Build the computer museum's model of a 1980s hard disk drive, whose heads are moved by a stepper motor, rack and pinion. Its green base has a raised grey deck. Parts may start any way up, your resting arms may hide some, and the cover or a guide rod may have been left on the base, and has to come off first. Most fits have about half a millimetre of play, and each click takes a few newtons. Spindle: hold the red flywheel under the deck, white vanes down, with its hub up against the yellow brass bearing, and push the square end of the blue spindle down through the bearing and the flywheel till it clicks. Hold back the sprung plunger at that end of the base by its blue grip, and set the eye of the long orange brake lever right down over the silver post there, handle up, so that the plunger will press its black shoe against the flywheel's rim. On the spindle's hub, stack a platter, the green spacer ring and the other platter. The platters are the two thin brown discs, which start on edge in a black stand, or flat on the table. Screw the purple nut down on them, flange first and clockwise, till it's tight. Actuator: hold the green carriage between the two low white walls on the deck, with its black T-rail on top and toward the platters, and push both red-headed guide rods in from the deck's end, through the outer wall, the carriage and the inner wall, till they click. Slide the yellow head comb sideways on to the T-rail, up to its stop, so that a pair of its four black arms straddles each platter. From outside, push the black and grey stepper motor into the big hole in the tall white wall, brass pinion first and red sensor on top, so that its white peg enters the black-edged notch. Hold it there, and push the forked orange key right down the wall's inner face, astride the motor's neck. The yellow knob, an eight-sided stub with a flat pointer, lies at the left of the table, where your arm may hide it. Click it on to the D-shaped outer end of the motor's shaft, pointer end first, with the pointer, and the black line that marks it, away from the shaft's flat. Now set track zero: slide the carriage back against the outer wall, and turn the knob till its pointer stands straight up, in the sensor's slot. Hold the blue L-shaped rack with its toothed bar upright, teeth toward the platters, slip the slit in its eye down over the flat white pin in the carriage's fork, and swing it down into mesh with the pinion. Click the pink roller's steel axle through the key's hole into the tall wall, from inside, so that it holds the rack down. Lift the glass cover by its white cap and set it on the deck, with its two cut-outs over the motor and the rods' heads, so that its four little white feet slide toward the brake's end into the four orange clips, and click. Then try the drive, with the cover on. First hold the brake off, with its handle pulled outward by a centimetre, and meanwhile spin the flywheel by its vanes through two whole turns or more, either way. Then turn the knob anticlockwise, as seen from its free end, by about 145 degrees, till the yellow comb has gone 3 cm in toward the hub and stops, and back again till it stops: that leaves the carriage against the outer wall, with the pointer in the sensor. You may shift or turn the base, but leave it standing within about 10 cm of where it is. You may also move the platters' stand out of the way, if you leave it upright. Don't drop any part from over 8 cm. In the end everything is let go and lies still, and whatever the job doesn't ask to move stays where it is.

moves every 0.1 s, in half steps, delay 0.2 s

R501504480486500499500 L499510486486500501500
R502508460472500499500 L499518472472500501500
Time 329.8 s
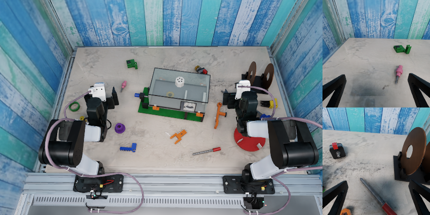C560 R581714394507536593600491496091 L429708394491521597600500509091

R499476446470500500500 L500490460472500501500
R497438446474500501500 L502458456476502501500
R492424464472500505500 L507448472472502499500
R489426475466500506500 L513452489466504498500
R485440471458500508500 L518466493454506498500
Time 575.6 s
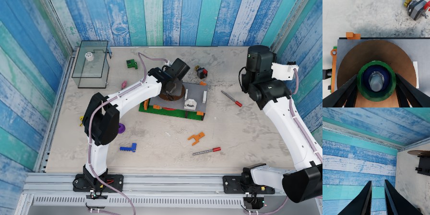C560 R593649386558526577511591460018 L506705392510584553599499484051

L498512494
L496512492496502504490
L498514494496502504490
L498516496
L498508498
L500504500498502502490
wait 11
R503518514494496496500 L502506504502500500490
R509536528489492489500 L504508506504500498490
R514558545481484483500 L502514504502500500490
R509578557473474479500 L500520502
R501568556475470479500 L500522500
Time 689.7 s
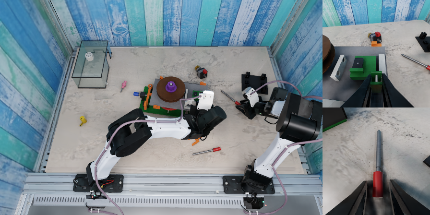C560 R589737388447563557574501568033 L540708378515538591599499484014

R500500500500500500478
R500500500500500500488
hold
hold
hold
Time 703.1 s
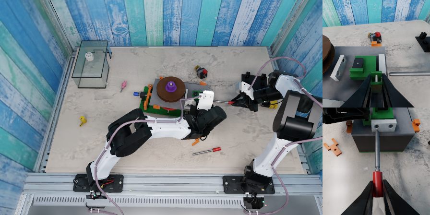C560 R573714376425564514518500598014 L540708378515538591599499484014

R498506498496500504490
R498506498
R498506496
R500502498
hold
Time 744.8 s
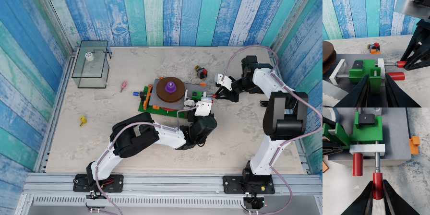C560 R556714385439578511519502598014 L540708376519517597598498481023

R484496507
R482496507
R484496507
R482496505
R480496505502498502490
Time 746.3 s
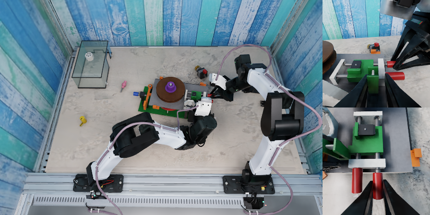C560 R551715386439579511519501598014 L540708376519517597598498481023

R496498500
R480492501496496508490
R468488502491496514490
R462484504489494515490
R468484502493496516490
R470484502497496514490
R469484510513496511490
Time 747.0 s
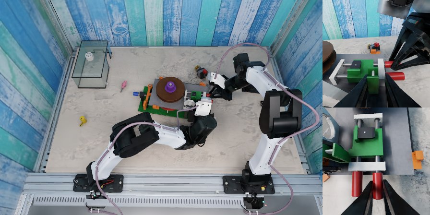C560 R550715387439579507519506598014 L539708376519517597598498481023

R471482519524496509490
R471482521528496509490
R471482515528496509490
R478482507526496505490
R478484501524496505490
R478484497522494505490
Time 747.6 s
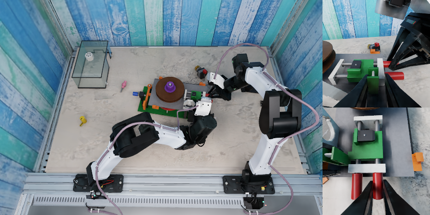C560 R549715387438578509519504598014 L539709377519517597598498481023

R478484497520494507490
R478484497516494507490
R478484497506494508490
R478484497497494510490
R478484497497494510490
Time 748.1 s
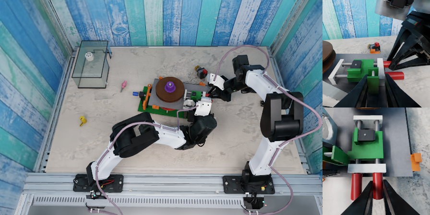C560 R549715387438578513519499598014 L539709377519517597598498481023

R478484499499494510490
R478484499501494510490
R478484501501494510490
R478484499501494510490
R478484499501494510490
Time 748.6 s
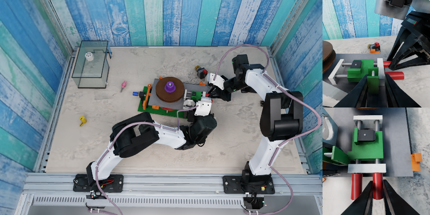C560 R549715387439578512519500598014 L539709377519517597598498481023

R478484499503494510490
R478484501503494510490
R488492499502496506490 L504500498
R500500500500500500490 L506500498
L510500497
L514496499
R498498500500500500514 L512490499
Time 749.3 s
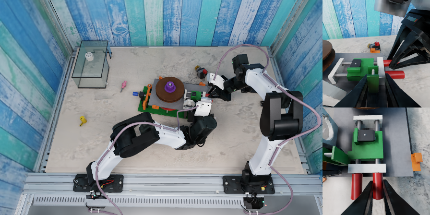C560 R549715387439578511519501598014 L539709377519517597598499481023

R498498500500498500512 L508490500
R500498500500498500510 L504492498
R518512501498504492500 L504492498
R518512503498504492500 L504490498
R518512503498504492500 L504490498
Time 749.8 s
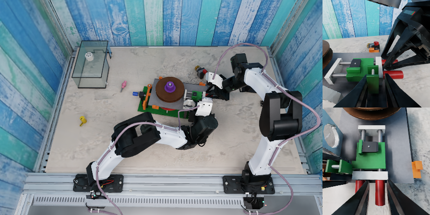C560 R546713387436576510517501599026 L540710377519518597598499481023

R520508501498504494500 L498490494
R522502501498504494500 L490492491502496496500
R526490499498504494500 L483492477502494498500
R528480499500502492500 L478490463502492498500
R542466500499504490500 L477486437502496498500
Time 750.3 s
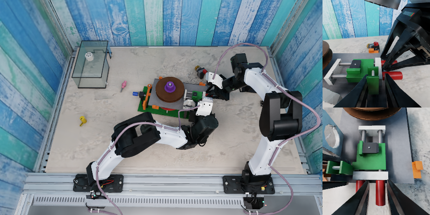C560 R546712386436576510517502599026 L541709377518517597598499481023

R556454501497508488500 L476478419500500498500
R552466501497510490500 L477468439
R564488507487520483500 L480458467502498492500
R575508512477530477500 L476462493502494492500
R591516525473540473500 L474472501502494494500
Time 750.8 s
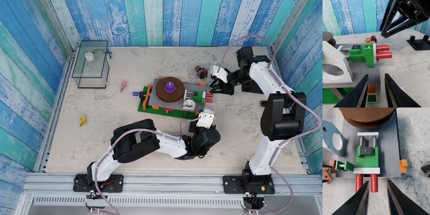C560 R549704388436576511519501598026 L541711365521518596598501479023

R603538531468546466500 L476472503502494496500
R609556524462550464500 L476472503502494496500
R609558522460552464500 L482470503502496494500
R613552518462552464500 L488478503502496496500
R617548516462554464500 L494492502
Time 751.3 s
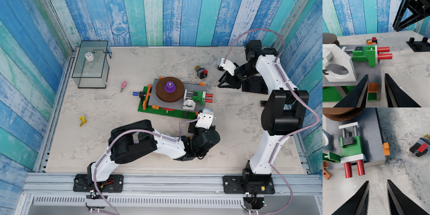C560 R560703395444582514538509592026 L539709364520518596598500480023

R620548510464554462509 L498504502
R620548506462554462509 L498506502
R620548500464554462505 L500506502
R622546498464554462500 L500506502
R625546490464554462500 L500506502
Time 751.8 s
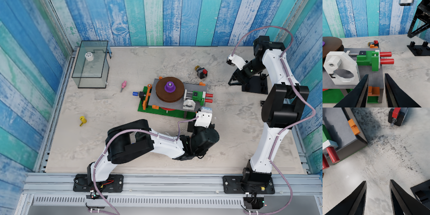C560 R575707401459590514563517576034 L538706364519516597598498481023

R627544490464554462500 L500506502
R627544484464556462500 L500506502
R627544480464556462500 L500506502
R628542472464556462500 L500506500
R630540471466554462500 L502506500
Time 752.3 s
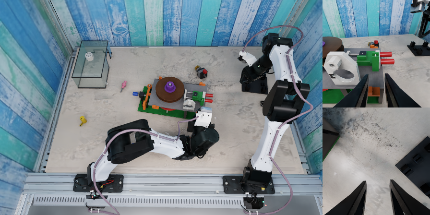C560 R591710404474596511584517552034 L538706364519516597598498481023

R630538465466554460500 L502506500
R630536463466554460500 L502506500
R628534457466554460500 L502506500
R628534455466554458500 L502504500
R600530455470540466500 L502506500
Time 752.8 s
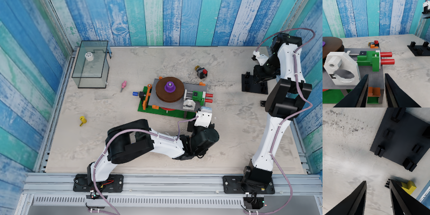C560 R608713404489599504597510523034 L538706364518516597598498482023

R595530453472536467500 L502504500
R589530452472534469500 L502504500
R590532455474532469500 L502504498
R584530460475528471500 L502504500
R572536460477520475500 L502504500
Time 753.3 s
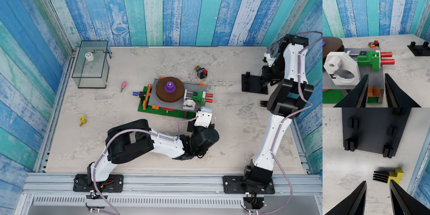C560 R619715401499600497600501501034 L538706364518516597598498482023

R560536463479514477500 L502504500
R554538465481512479500 L502504500
R552544465481510479500
R554544469483510479500
R555540473487508479500
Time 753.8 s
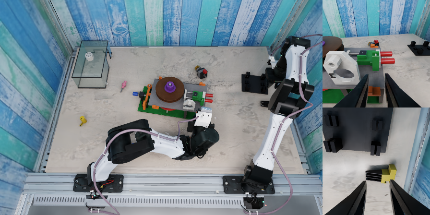C560 R624718399502600492600497493034 L538707364518517597598499482023

R557536475489508479500
R555532475489508479500
R553522477489508477500
R549516478489506477500
R547514476489506479500
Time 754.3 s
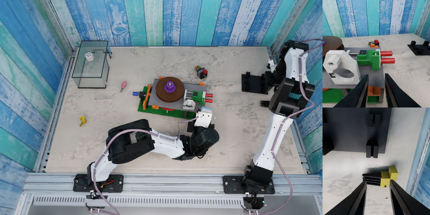C560 R625723398502599490600497491034 L538707364518517597598499482023

R545514476489506479500
R545514476489506479500
R541510478489504481500
R537504482493504484500
R527502487495502488500
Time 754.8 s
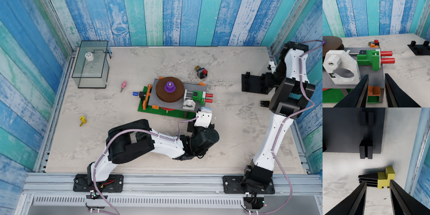C560 R627725397505599488599494490034 L538707364518517597598499482023

R514502493494500492500
R506498498
hold
hold
R496498502
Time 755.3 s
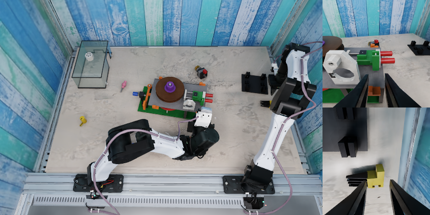C560 R631725395511598485599487489034 L538707364518517597598499482023

R496498502
R496498502
hold
R496502498
R496506494
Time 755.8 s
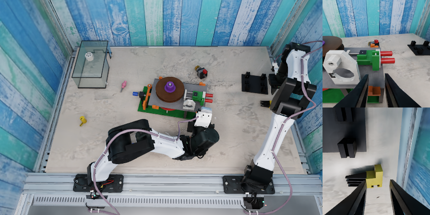C560 R632724395512598486598487489034 L538707364518517597598499482023

R496506494
R496506496
R496504498
R496502498
R498502498
